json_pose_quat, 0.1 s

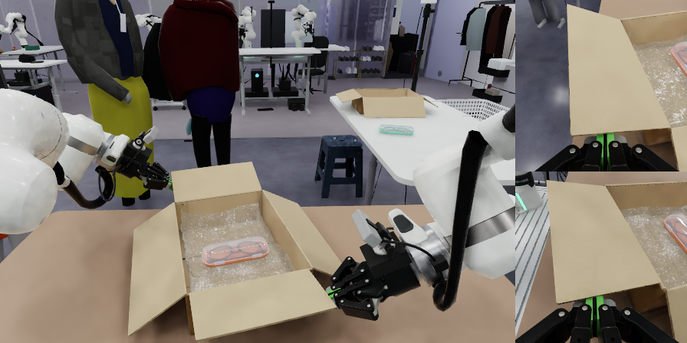R 335 -123 92, -3 86 -50, 100 4 1, 1. L 752 225 110, 9 -81 -58, -99 -11 0, 0. Camera -119 -19 554, 91 1 -41, 1 -100 -1
{"right": {"position": [0.335, -0.123, 0.092], "rotation": [0.357, -0.601, -0.625, -0.348], "gripper": 0.001}, "left": {"position": [0.752, 0.225, 0.110], "rotation": [0.308, 0.662, -0.592, 0.343], "gripper": 0.000}}

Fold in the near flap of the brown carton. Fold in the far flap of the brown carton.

{"right": {"position": [0.339, -0.122, 0.125], "rotation": [0.354, -0.604, -0.630, -0.336], "gripper": 0.000}, "left": {"position": [0.739, 0.220, 0.139], "rotation": [0.296, 0.669, -0.597, 0.327]}}
